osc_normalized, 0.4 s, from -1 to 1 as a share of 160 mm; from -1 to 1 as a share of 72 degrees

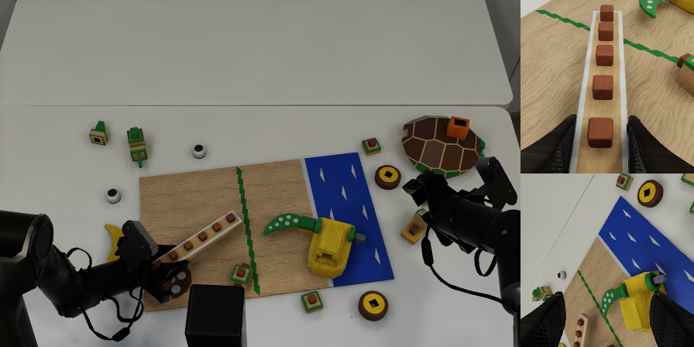R 313 -253 248, 68 35 -64, -39 -57 -72, 54. L 295 152 44, 58 -64 -50, -75 -66 -1, 31. Camera -239 -34 1082, 58 3 -82, 6 -100 0

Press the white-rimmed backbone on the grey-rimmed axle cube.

[0.000, 0.000, 0.000, 0.000, 0.000, 0.000, -0.12, 0.037, -0.034, -0.006, 0.097, 0.079, 0.001, 1.00]
